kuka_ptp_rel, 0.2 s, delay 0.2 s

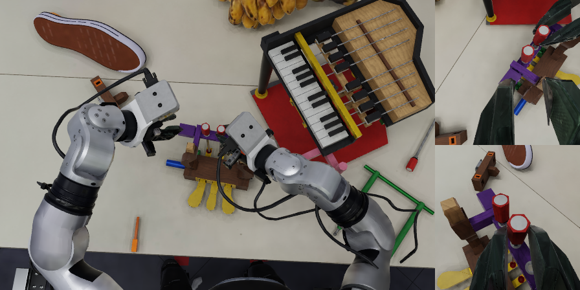R joints -67 -36 30 -9 74 59 -14, 362 23 162, 59 65 -48, 74 -67 1, 16. L joints -97 65 -59 19 -48 51 -66, 360 107 220, 29 -63 -72, -91 -42 0, 23. Camera 87 38 933, 31 0 -95, -2 -100 0

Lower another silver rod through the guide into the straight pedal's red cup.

R: PTP_REL {A1 0.36, A2 -0.04, A3 0.04, A4 -0.26, A5 -0.23, A6 -0.30, A7 0.06}
R: GRIP(0.0)
L: GRIP(22.8)
